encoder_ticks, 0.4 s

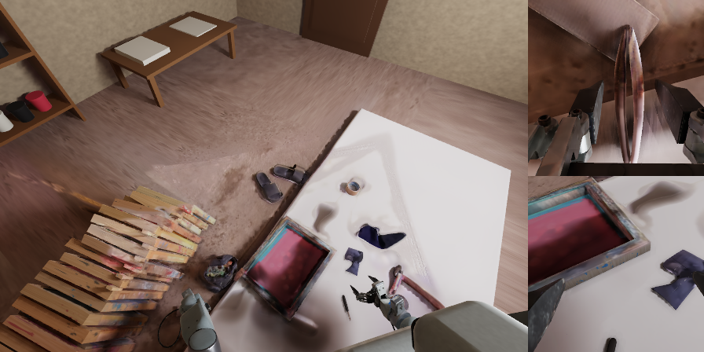R joints -115 72 27 123 11 -14 3, 296 -198 226, 80 14 -58, 16 -99 -1, 101. L joints 20 -41 65 -34 -113 38 -1, 387 559 -19, 3 2 -100, 40 -91 0, 44. Camera 117 307 1444, 58 -15 -80, -25 -97 0
742,2868,2352,3453,2171,1889,2082,101,2281,1576,2791,1662,759,2481,2033,44

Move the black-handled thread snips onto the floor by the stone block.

742,2868,2352,3453,2171,1889,2082,101,2281,1576,2791,1662,759,2480,2033,0
